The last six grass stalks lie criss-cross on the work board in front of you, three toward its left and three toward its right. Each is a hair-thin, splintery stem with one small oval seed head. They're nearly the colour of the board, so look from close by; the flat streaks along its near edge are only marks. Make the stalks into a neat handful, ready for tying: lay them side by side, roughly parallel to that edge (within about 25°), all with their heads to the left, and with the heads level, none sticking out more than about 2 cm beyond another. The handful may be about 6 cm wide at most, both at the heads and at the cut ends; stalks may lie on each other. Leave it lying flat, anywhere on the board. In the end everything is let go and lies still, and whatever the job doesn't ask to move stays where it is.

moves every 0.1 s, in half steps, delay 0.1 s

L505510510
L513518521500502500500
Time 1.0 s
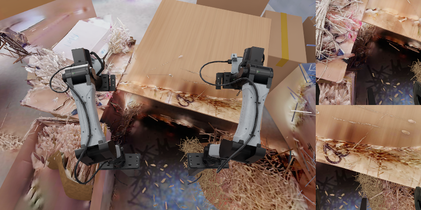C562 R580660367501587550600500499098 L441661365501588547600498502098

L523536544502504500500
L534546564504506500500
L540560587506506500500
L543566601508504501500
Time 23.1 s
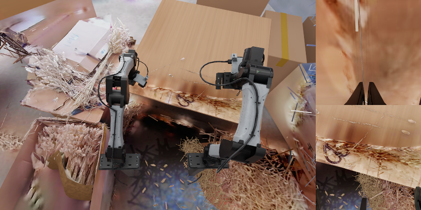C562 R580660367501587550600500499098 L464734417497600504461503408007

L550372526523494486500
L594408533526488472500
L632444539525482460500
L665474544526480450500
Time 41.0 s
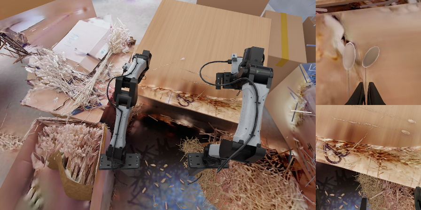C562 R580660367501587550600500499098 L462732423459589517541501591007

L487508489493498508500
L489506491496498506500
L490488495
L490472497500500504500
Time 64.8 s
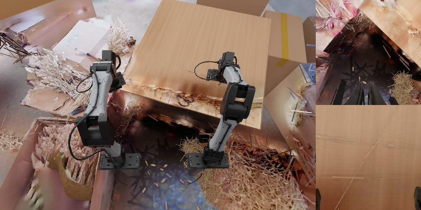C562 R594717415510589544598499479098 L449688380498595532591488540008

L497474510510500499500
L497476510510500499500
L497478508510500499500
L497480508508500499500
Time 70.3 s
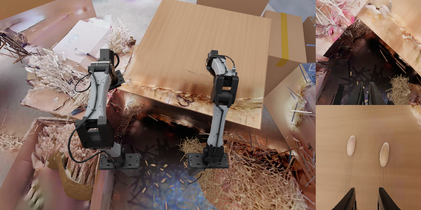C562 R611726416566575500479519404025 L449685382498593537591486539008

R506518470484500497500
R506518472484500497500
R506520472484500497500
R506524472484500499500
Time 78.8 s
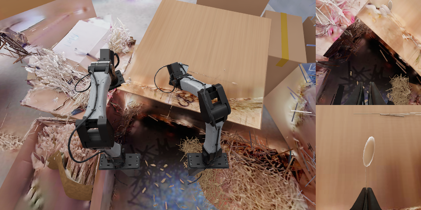C562 R531719415510576564598502482001 L449685382498593537591486539008

R340500523508400501499
R338502525508400501499
R334510524508400501499
R336522517506400500499
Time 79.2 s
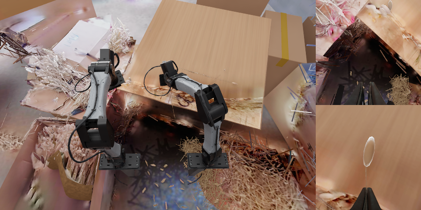C562 R509716417480575563596502528001 L449685382498593537591486539008

R337528511504398500499
R339530505504398498499
R342536497502398498499
R344544489502398498499
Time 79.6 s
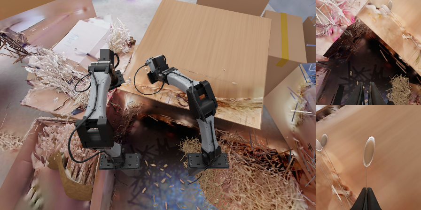C562 R485714421454573551574500567001 L449685382498593537591486539008

R371572483498412498499
R399598479496428498499
R442614474492452495499
R469612480492470497499
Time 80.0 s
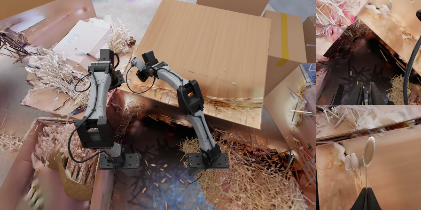C562 R468719420440573533546498589001 L449685382498593537591486539008

R483592485494482500499
R484572495498488504499
R484568497498490504499
R484570497498492504499
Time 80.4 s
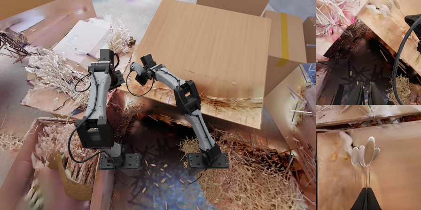C562 R468724419440574529542499591001 L449685382498593537591486539008

R486570497498492504499
R486566497498492504499
R486562497498494504499
R486558497498494504499
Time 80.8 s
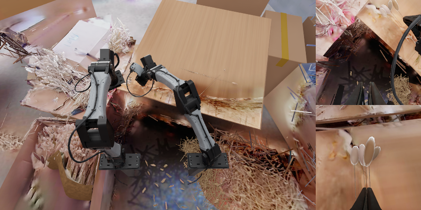C562 R468725419440574529542498591001 L449685382498593537591486539008

R486558497498494504499
R486558495498494504499
R486558495498494504499
R488558495498494504499
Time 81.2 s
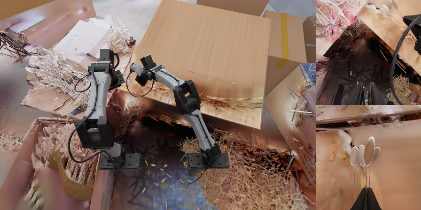C562 R467726419440574529542498591001 L449685382498593537591486539008

R488554497498494504499
R488550497498494504499
R488550497498494504499
R488550497498494504499
R488550497498494504499
R488550497498494504499
R488550497498494504499
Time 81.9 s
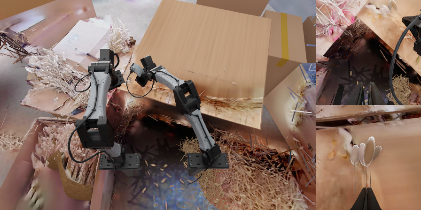C562 R467727419439574529541498591001 L449685382498593537591486539008

R490546497498494502499
R492534497
R494512500
R494500502
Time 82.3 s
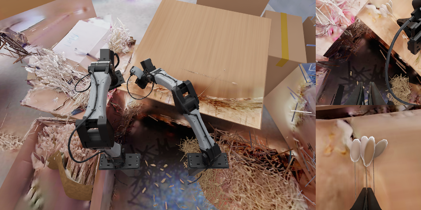C562 R467733418439574527540500592001 L449685382498593537591486539008

R496502502
R496500502
R496500502
R496502502
R496502502
R496500502
R496500502
R496502502
R496502502500498502514
R496500502500498502508
R496500502500498502505
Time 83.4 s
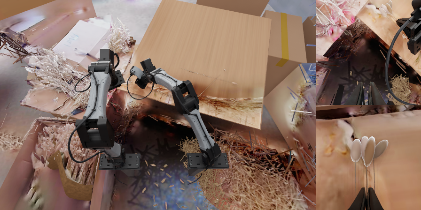C562 R466733418438574526539500592011 L449685382498593537591486539008

R496498502
R496498504
R496496504
R498498504
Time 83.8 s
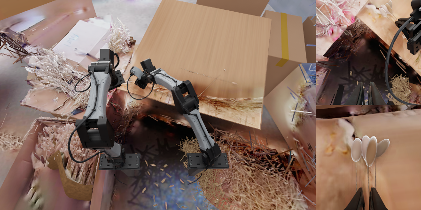C562 R466733418438574526539501592009 L449685382498593537591486539008

R496482504504500502500
R496468504
R496436506506500504500
R496406506508500507500
R519386509498514504500
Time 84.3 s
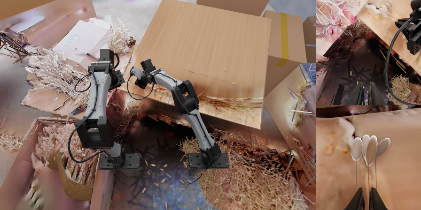C562 R466733418439575525539501592009 L449685382498593537591486539008

R543368511490526503500
R581378514476544500500
R611398516468558496500
R637428522461572489500
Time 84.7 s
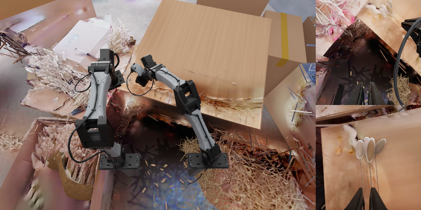C562 R472723417442578524550511586009 L449685382498593537591486539008

R645452518457578485500
R644464510457580483500
R640460504459580483500
R638450504465582484500
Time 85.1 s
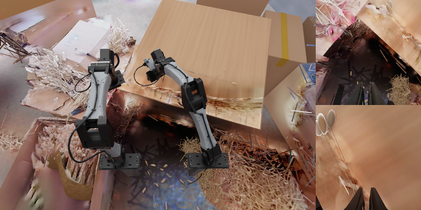C562 R492725419458588522578523558009 L449685382498593537591486539008

R640442508471584482500
R642442506475588480500
R644444504479588479500
R646448502483590479500
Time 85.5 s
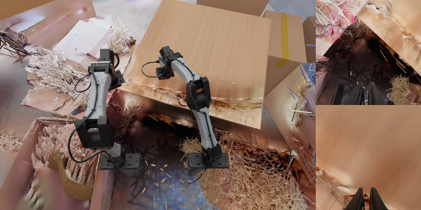C562 R511724421475595519596521520009 L449685382498593537591486539008

R646448502486590477500
R646446504492592475500
R648444504496592474500
R648456500498592472500
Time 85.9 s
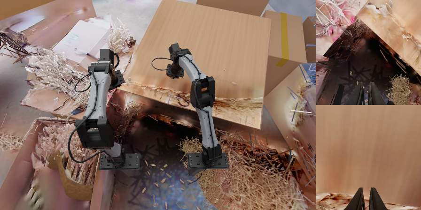C562 R530723422492598518597512477009 L449685382498593537591486539008

R651462496500592472500
R650462498504592470500
R652464499508592468500
R652464501512592467500
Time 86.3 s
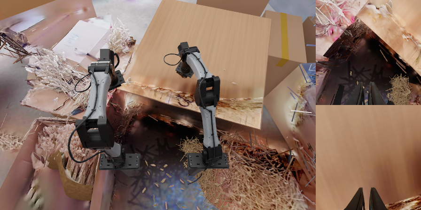C562 R549721423510598516579502439009 L449685382498593537591486539008

R650472498514592465500
R653476497519590463500
R653482495519590463500
R655488493523588461500
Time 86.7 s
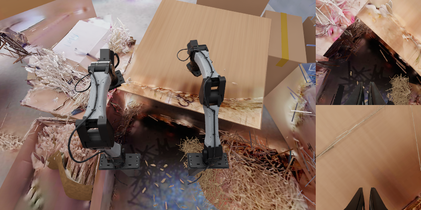C562 R569718425528594517548501412009 L449685382498593537591486539008

R655490493525588462500
R653488493529586460500
R653488495533584458500
R651484496539580457500
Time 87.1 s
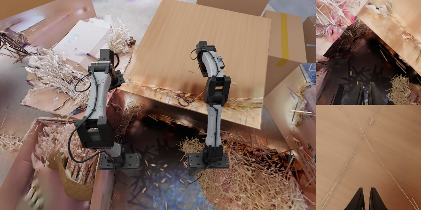C562 R588720424546588511510508401009 L449685382498593537591486539008

R650480498543578455500
R642484498543570457500
R635494495539564459500
R609512492528548468500
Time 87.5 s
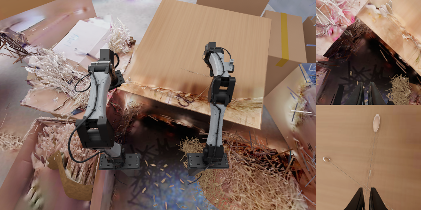C562 R607719426562578510479529407009 L449685382498593537591486539008

R585524492518534473500
R561526490510520479500
R547522493505514482500
R537512491501510484500
